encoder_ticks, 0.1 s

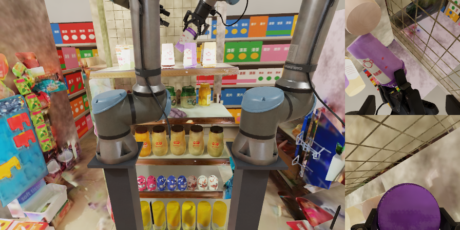R joints -63 -85 -94 -58 108 57, 539 -37 170, 33 48 -81, -33 -75 -58, 76. L joints -66 -83 -90 -111 23 -31, 530 74 249, 31 -87 -38, 76 -1 64, 88. Camera -565 2 112, 93 6 -36, 5 -100 -3
1331,1077,973,1388,3278,2699,76,1299,1104,1021,785,2311,1695,88

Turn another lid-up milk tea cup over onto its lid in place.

1285,1074,956,1442,3380,2765,36,1299,1104,1021,785,2311,1695,88
